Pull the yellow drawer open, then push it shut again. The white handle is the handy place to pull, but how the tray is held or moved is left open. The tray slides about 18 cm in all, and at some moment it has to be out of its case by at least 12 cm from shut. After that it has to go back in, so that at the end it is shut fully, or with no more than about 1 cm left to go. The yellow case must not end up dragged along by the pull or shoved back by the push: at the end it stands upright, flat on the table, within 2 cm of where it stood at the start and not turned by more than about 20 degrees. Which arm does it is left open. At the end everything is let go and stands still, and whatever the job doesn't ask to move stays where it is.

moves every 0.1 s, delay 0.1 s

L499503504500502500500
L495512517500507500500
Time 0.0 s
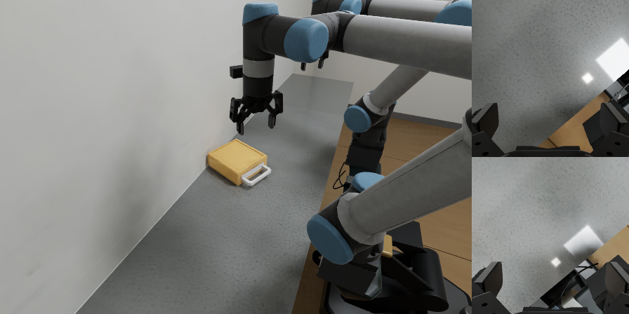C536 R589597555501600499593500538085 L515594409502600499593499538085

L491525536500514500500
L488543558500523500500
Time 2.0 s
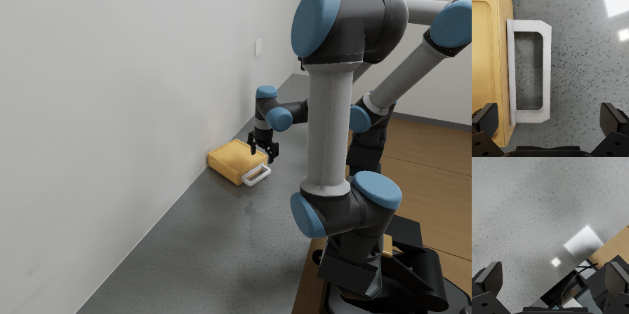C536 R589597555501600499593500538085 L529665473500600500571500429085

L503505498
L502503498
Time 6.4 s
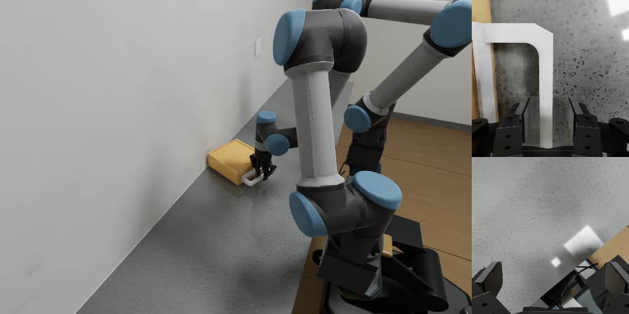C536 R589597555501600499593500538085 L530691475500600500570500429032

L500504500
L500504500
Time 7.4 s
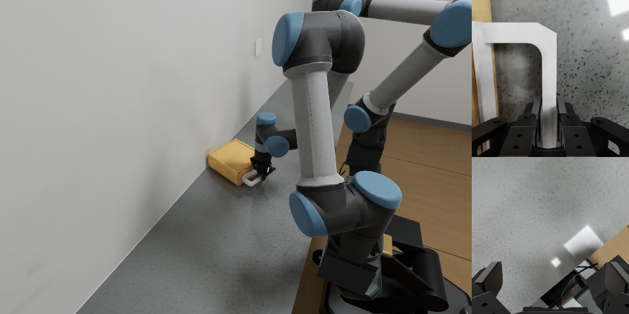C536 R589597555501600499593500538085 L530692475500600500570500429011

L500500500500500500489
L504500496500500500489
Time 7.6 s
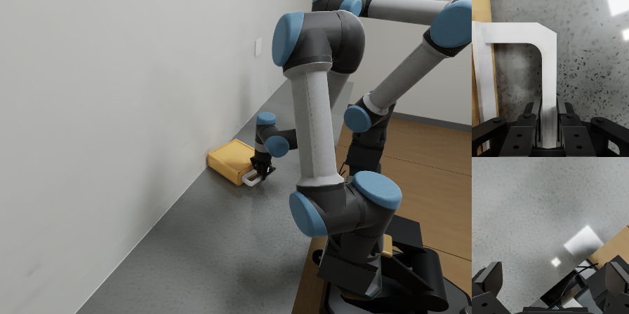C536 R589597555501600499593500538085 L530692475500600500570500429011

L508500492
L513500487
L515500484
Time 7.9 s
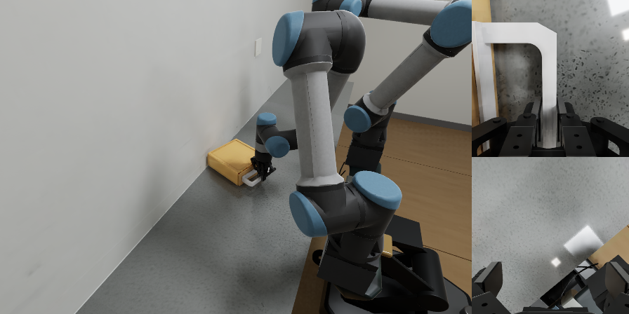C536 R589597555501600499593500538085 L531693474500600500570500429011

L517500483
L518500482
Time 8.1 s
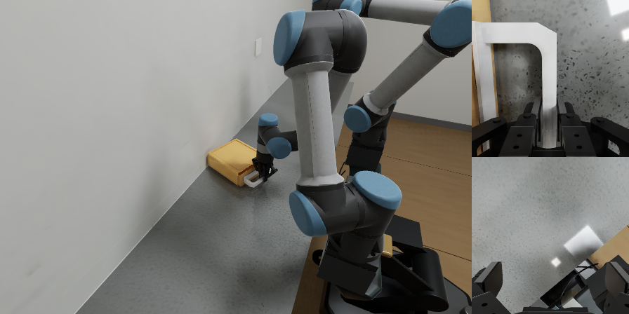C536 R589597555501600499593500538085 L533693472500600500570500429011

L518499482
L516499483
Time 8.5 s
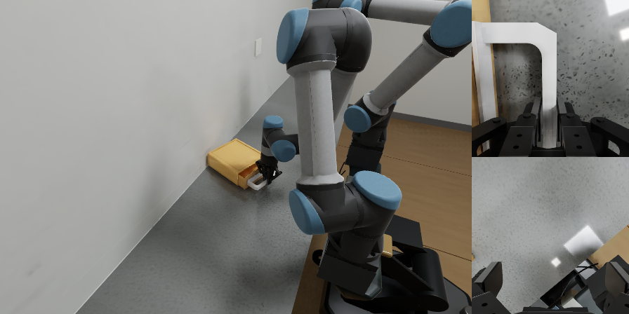C536 R589597555501600499593500538085 L537693468500600500570500429011

L517499482
L518499482
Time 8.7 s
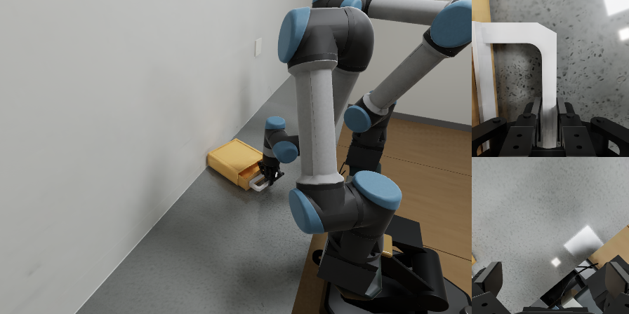C536 R589597555501600499593500538085 L539693466500600500570500429011

L518499482
L518499481
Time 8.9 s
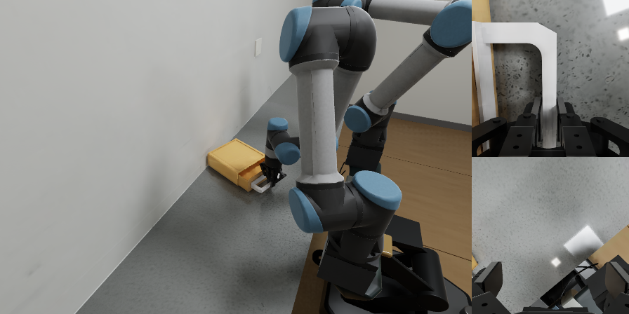C536 R589597555501600499593500538085 L541693464500600500570500429011

L517499482
L516499483
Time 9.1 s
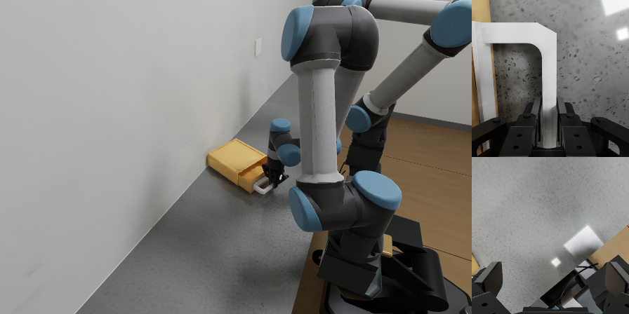C536 R589597555501600499593500538085 L543693462500600500570500429011

L515499484
L514499486
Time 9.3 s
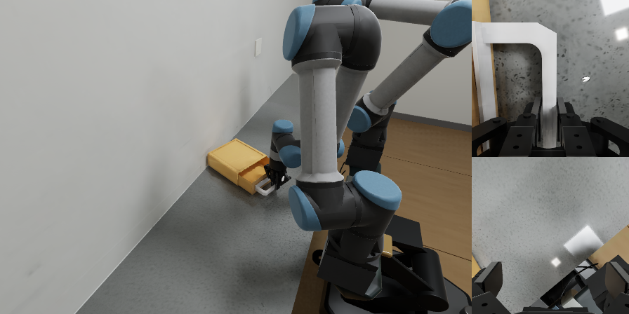C536 R589597555501600499593500538085 L545693460500600500570500429011

L513499487
L512499488
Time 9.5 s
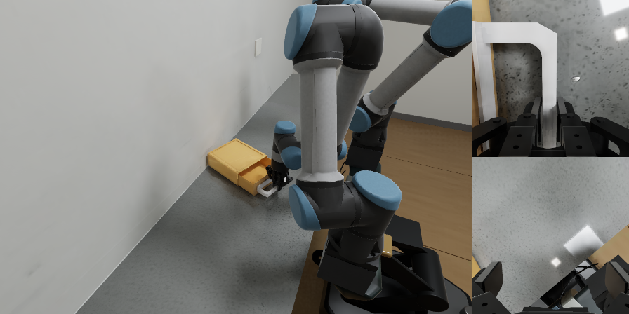C536 R589597555501600499593500538085 L546693458500600500570500429011

L511499489
L510499490
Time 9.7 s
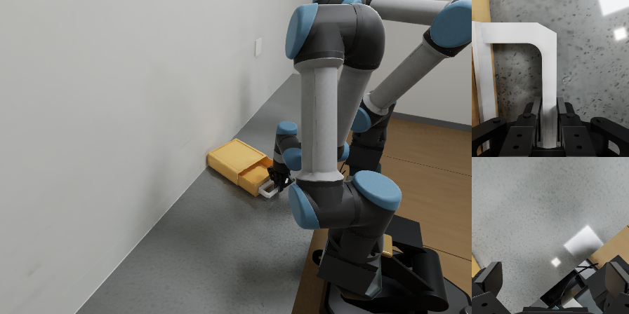C536 R589597555501600499593500538085 L548693457500600500570500429011

L509498491
L508498492
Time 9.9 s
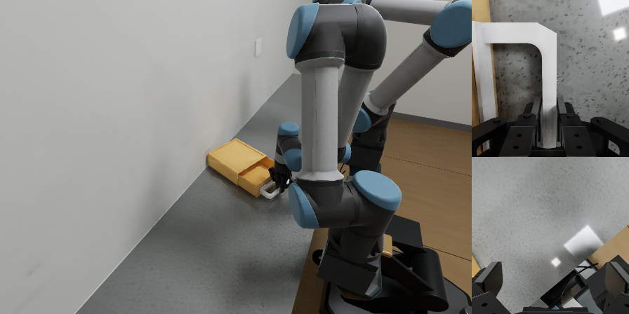C536 R589597555501600499593500538085 L549693456500600500570500429011

L507498492
L506499493
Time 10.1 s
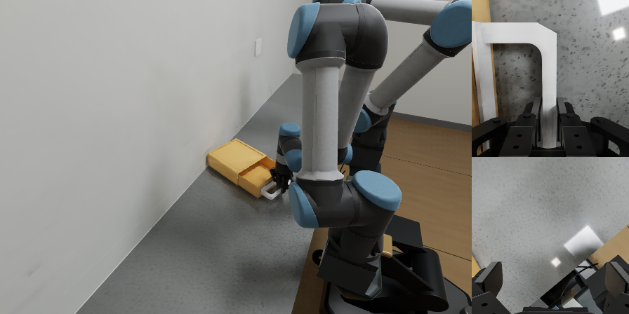C536 R589597555501600499593500538085 L550693455500600500570500429011

L506499494
L505499495
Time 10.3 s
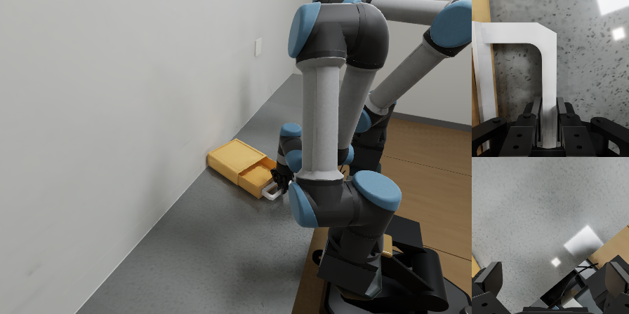C536 R589597555501600499593500538085 L550693454500600500570500429011

L505499495
L505498496
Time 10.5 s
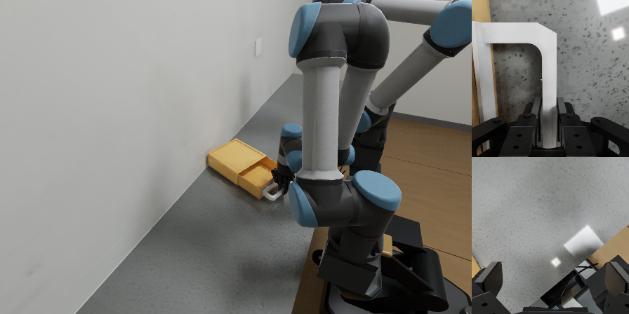C536 R589597555501600499593500538085 L551693454500600500570500429011

L504498496
L504498496
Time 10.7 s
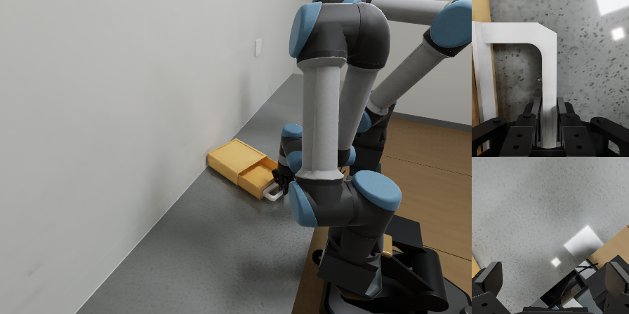C536 R589597555501600499593500538085 L552693453500600500570500429011

L503499497
L503499497
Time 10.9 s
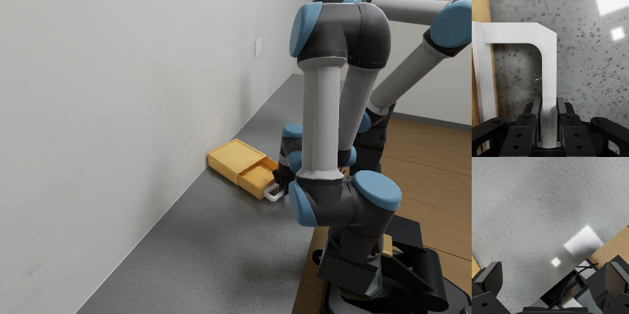C536 R589597555501600499593500538085 L552693453500600500570500429011

L503499497
L503499497
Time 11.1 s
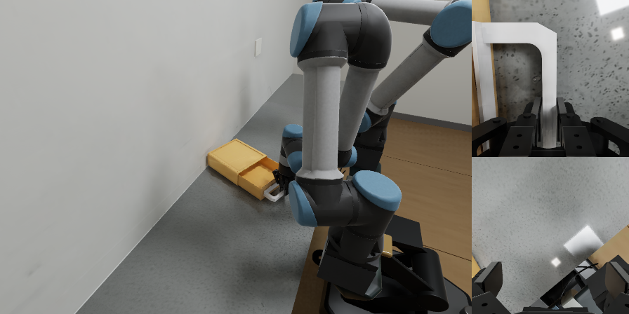C536 R589597555501600499593500538085 L552693452500600500570500429011

L503499497
L503499497
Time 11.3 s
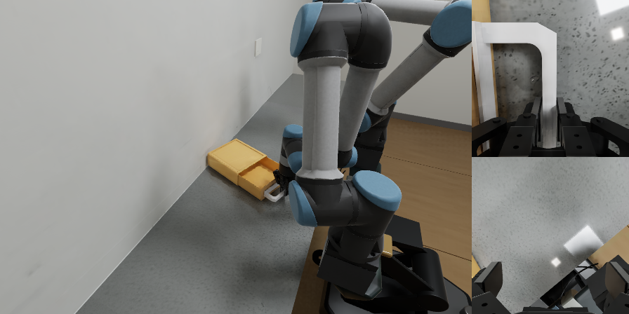C536 R589597555501600499593500538085 L553693452500600500570500429011

L503499497
L504499497
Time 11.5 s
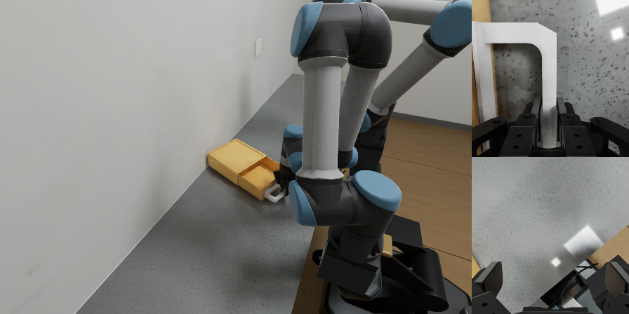C536 R589597555501600499593500538085 L553693452500600500570500429011

L503499497
L502498498
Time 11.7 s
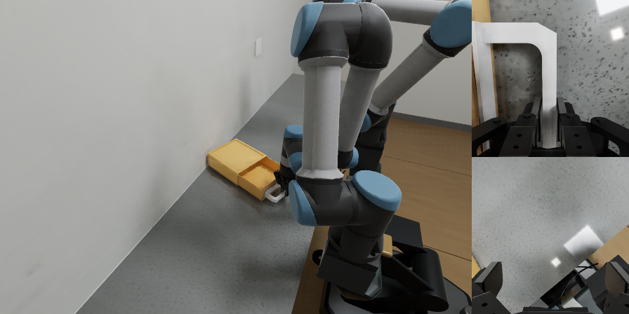C536 R589597555501600499593500538085 L553693451500600500570500429011

L502498499
hold
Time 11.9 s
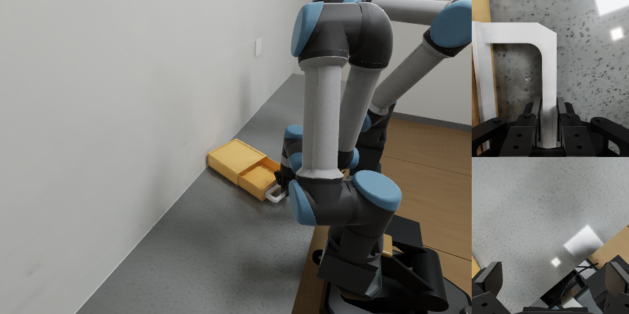C536 R589597555501600499593500538085 L554693451500600500570500429011

hold
hold
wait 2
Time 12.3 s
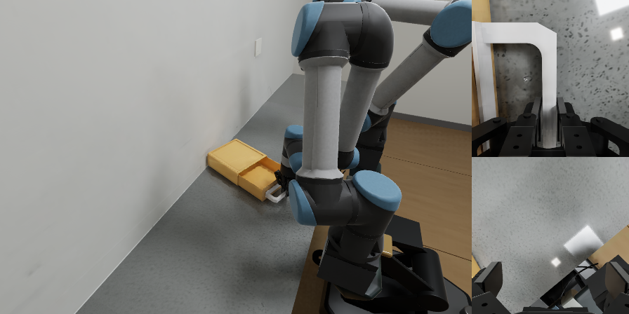C536 R589597555501600499593500538085 L554693451500600500570500429011

hold
hold
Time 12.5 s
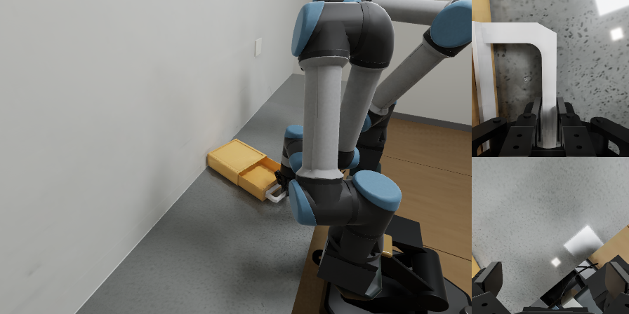C536 R589597555501600499593500538085 L554692451500600500570500429011

L495500505
L491500509
L487501513
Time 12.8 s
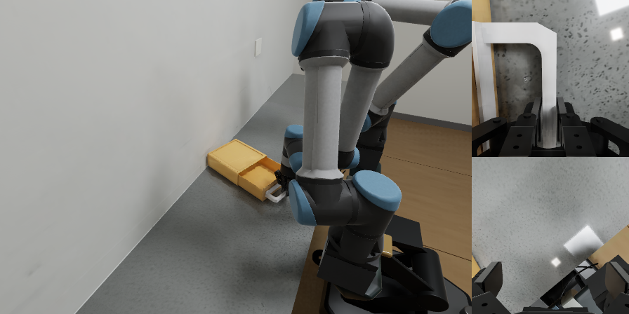C536 R589597555501600499593500538085 L554692451500600500570500429011

L484500516
L483501518
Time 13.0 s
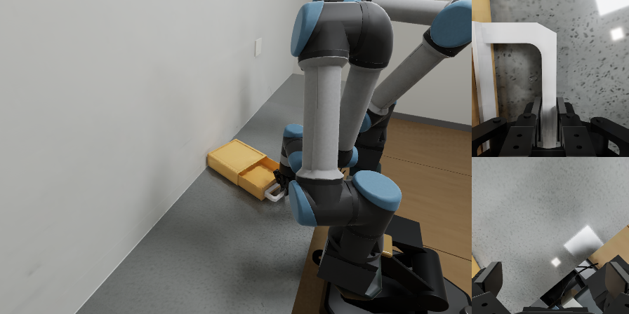C536 R589597555501600499593500538085 L552692453500600500570500429011

L482501518
L482501519
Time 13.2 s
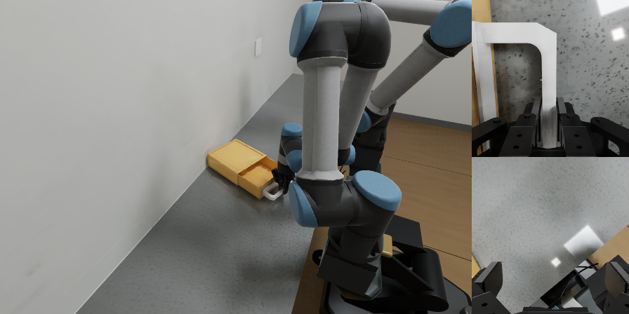C536 R589597555501600499593500538085 L550692455500600500570500429011

L482501518
L482501518
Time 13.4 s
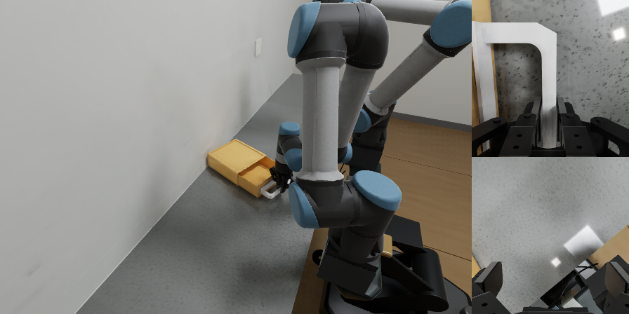C536 R589597555501600499593500538085 L548692457500600500570500429011

L482501518
L481501518
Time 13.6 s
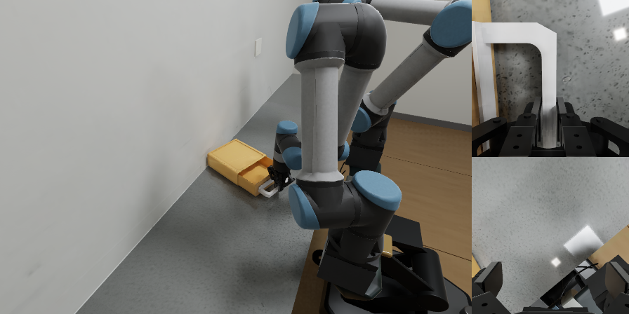C536 R589597555501600499593500538085 L546692459500600500570500429011

L481501519
L481501519
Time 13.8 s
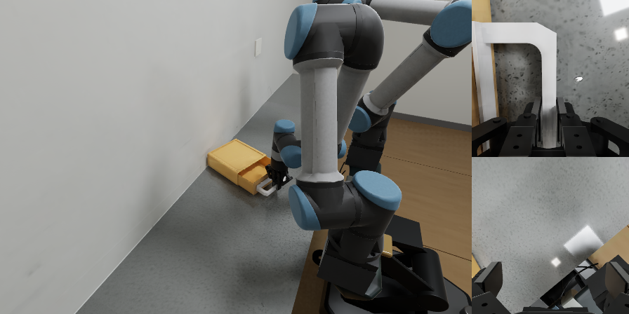C536 R589597555501600499593500538085 L544692461500600500570500429011

L481501519
L481501518
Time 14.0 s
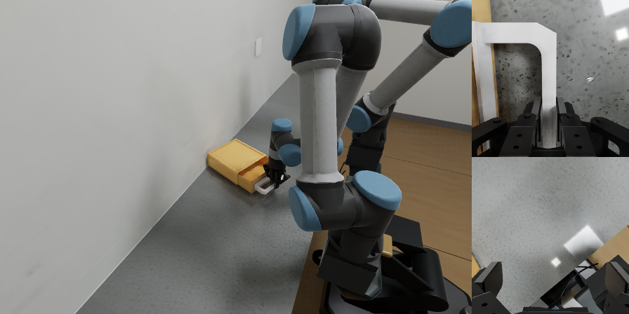C536 R589597555501600499593500538085 L542692463500600500570500429011

L481502518
L482502517
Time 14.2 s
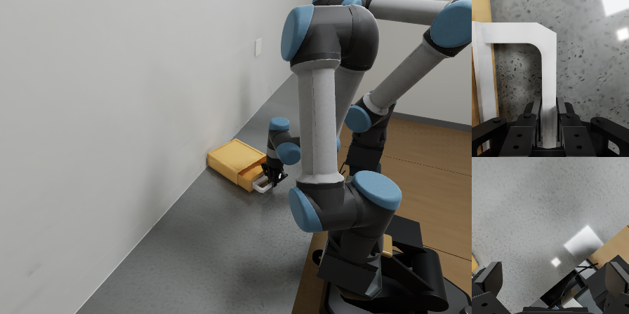C536 R589597555501600499593500538085 L540692465500600500570500429011

L483502516
L485501515
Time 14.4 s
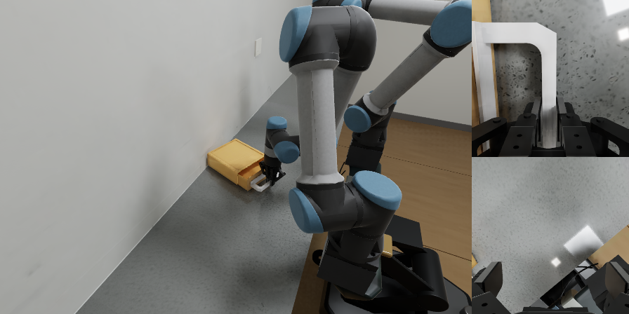C536 R589597555501600499593500538085 L538692467500600500570500429011

L486501513
L487501512
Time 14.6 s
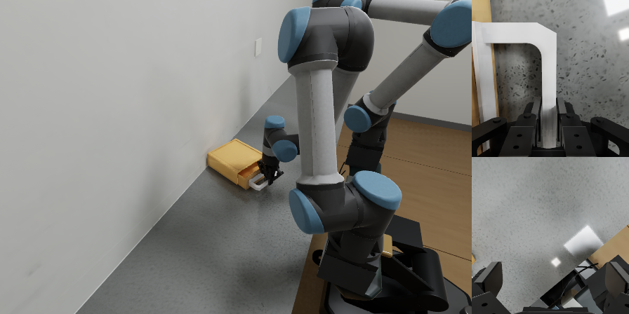C536 R589597555501600499593500538085 L536692469500600500570500429011

L488502511
L489502510
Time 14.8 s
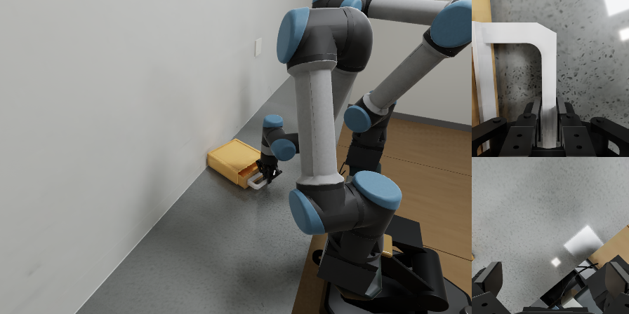C536 R589597555501600499593500538085 L535692470500600500570500429011

L490502509
L491502508
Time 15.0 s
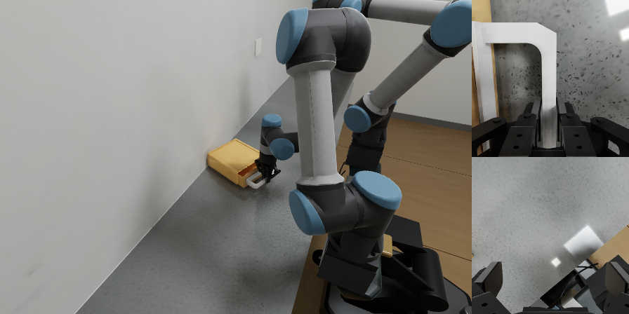C536 R589597555501600499593500538085 L534692471500600500570500429011

L491501507
L492501507
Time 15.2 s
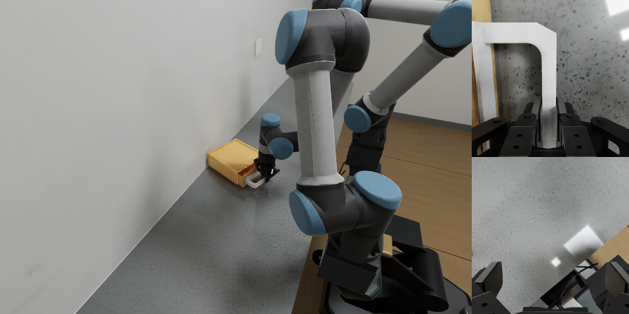C536 R589597555501600499593500538085 L533692472500600500570500429011

L492501506
L493502505
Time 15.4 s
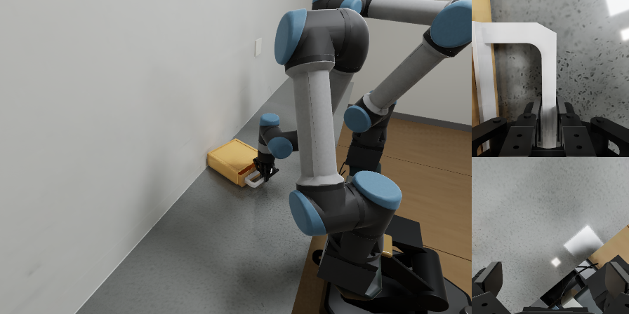C536 R589597555501600499593500538085 L532692473500600500570500429011

L494502505
L494502505
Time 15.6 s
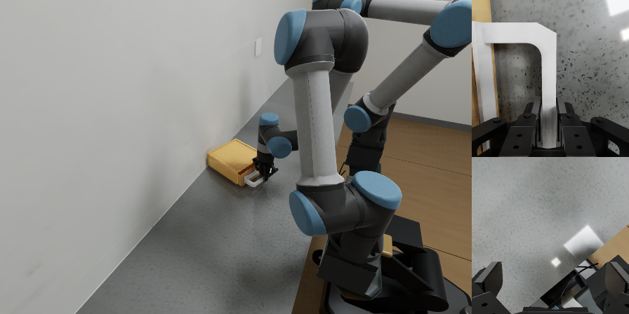C536 R589597555501600499593500538085 L532692473500600500570500429011

L494502504
L495502504
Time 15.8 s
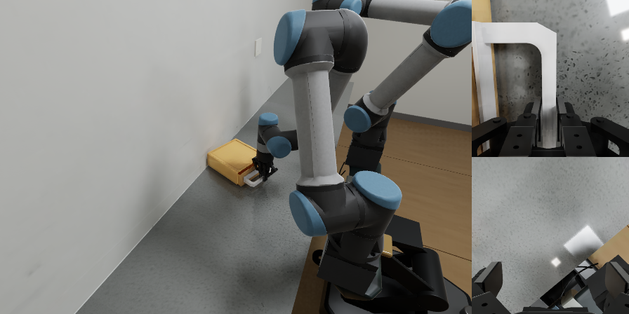C536 R589597555501600499593500538085 L531692474500600500570500429011

L495502504
L495502504
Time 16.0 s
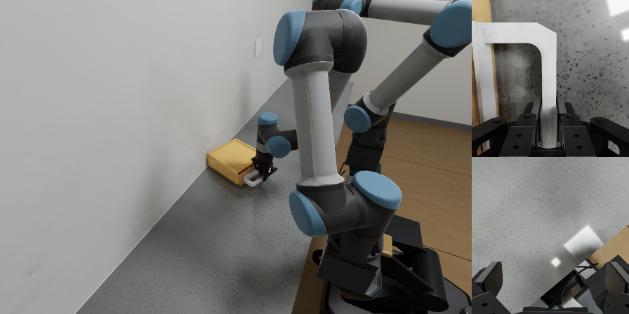C536 R589597555501600499593500538085 L531692474500600500570500429011

L495501504
L495501503
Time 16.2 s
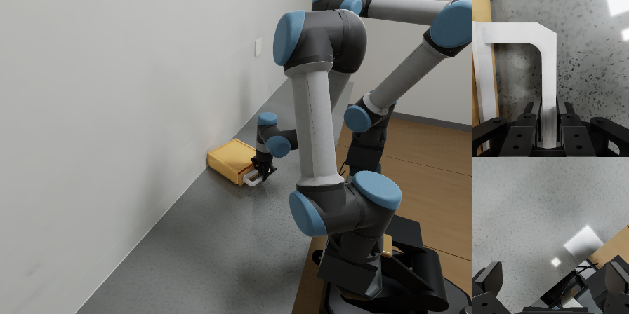C536 R589597555501600499593500538085 L531692475500600500570500429011

L495501503
L495502503
